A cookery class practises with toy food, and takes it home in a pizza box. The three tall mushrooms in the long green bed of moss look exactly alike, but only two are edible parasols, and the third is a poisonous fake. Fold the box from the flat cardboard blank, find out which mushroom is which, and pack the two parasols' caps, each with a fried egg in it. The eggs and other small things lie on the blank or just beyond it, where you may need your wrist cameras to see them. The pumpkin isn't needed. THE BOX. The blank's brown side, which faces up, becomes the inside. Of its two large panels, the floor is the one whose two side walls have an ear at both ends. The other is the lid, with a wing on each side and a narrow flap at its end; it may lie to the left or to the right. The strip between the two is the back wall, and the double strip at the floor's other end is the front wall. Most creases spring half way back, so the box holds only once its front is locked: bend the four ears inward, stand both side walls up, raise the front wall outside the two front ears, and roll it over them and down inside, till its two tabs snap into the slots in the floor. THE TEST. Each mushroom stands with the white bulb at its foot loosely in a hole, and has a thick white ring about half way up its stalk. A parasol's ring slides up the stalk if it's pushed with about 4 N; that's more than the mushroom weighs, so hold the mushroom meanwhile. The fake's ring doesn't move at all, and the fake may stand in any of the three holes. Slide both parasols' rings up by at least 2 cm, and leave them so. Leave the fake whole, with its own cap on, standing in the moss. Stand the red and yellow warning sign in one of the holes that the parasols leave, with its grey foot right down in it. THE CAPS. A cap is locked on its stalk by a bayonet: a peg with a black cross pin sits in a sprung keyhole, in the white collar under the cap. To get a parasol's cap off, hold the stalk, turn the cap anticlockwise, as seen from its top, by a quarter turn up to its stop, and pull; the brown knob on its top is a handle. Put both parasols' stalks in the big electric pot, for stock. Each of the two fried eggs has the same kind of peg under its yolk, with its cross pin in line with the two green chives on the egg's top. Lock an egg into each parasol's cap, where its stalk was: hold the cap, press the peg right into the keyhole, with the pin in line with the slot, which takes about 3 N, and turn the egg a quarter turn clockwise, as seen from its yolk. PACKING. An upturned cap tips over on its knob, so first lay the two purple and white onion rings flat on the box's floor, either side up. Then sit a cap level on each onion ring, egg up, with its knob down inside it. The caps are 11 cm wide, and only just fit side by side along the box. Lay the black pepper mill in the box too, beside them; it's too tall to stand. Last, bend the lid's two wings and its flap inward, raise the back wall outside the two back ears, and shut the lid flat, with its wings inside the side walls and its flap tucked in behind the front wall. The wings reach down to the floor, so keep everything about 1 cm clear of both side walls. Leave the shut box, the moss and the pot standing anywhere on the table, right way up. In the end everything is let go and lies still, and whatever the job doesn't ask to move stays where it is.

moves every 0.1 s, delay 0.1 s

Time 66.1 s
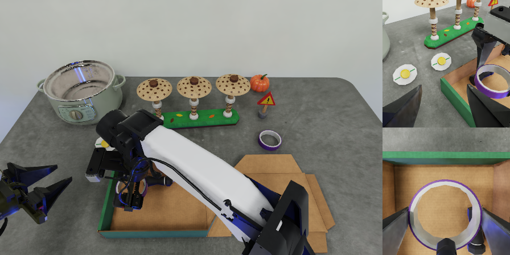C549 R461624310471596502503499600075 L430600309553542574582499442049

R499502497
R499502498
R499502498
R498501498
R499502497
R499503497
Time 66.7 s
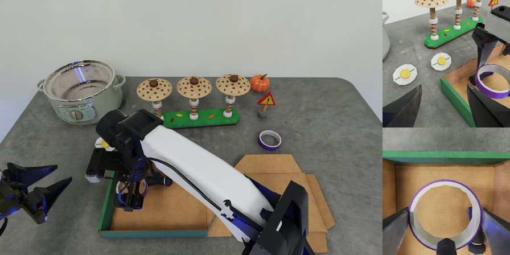C549 R461623309471596501503499600075 L430600309553542574582499442049

R499503498
R498502498
R498502498
R498502498
R498516496
R498530495
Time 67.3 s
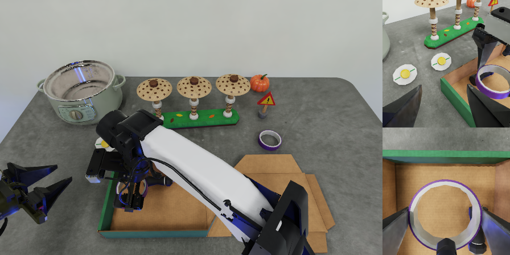C549 R462626309472596501502500600075 L430600309553542574582499442049

R496537496
R494534499
R494524500500500503500
R494517500
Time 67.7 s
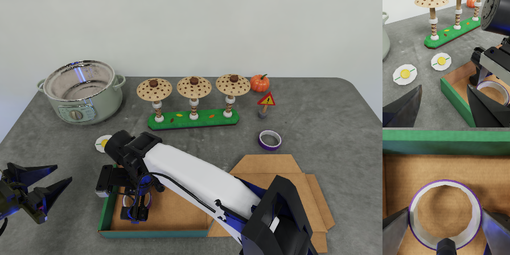C549 R462639308473596500502501600075 L430600309553542574582499442049

R495513500
R497513499
R497509498499500501514
R497505499499500501511
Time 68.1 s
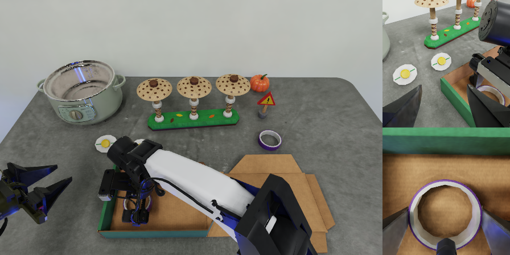C549 R462643308472596501502500600079 L430600309553542574582499442049

R497503499499500501506
R498503498
R499504498
R499504498
R499503498
R499503498
R499503498
R498502498
